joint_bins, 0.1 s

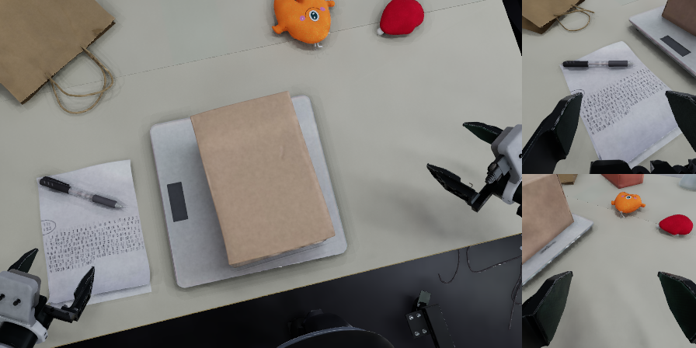R joints -3 -53 -34 -4 33 35 57, 285 -278 110, 75 52 -41, 54 -84 -7, 82. L joints 5 50 32 -5 -28 26 -53, 262 291 78, 75 -44 -49, -50 -86 1, 82. Camera 141 34 822, 24 -6 -97, -24 -97 0

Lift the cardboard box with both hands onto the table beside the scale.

126 135 132 116 128 134 115 255 123 125 123 121 127 131 134 255
